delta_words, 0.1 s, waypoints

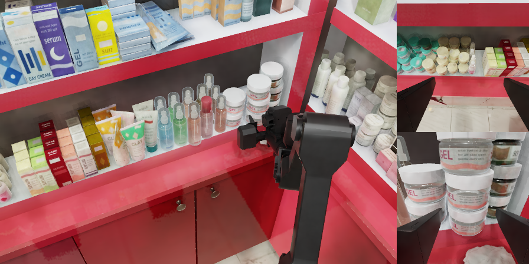R 166 677 698, -26 17 95, 97 -1 26, 65. L -414 452 335, -33 66 68, 90 2 43, 86. Camera 724, 0 73 69, 100 1 0

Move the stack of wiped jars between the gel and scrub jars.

R right 2 near 6 tipaway 1 tipleft 1 close 40 L right 0 tipaway 0
